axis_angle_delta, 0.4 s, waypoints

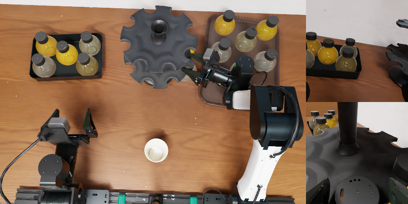R 460 -97 112, 43 90 -10, 90 -43 3, 60. L 243 252 193, 100 1 -8, 2 -99 16, 93. Camera 37 26 905, 33 0 -94, 3 -100 2

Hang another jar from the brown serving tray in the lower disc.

right position: -3.6 -15.9 2.7; rotation: -0.13 0.16 -0.98 28.9
left position: 0.0 0.0 0.0
